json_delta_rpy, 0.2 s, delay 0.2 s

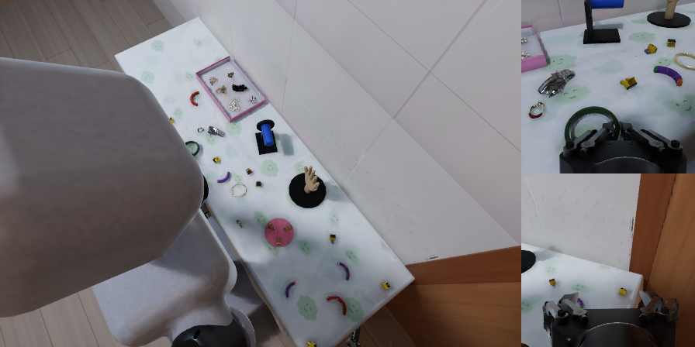R 297 -438 239, 75 32 -58, 39 -92 0, 88. L 162 423 17, 71 -36 -61, -45 -89 0, 11. Camera 107 -174 1105, 21 31 -93, 83 -56 0

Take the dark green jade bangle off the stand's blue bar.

{"left": {"position": {"x": -0.3, "y": -0.7, "z": -3.2}, "rotation": {"roll": 0.0, "pitch": 0.1, "yaw": -0.2}, "grip": 0.00}}
